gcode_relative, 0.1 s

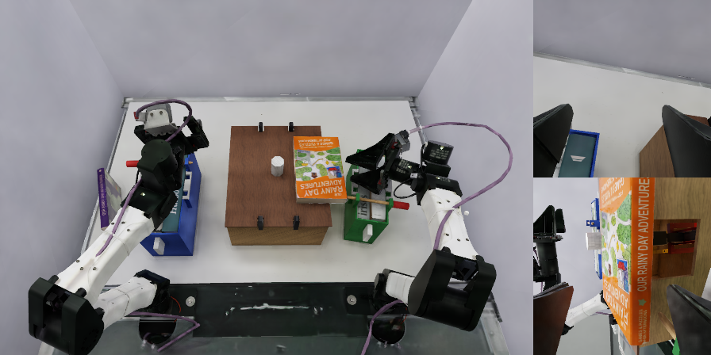R 290 -220 231, 56 79 -27, -2 -31 -95, 86. L 372 224 310, 100 5 1, 5 -98 21, 86. Camera -162 15 944, 51 -1 -86, -1 -100 0

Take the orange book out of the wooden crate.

T1 G91 G1 X-2.3 Y0.5 Z-1.2 A1.2 B0.2 C0.7 S86.2
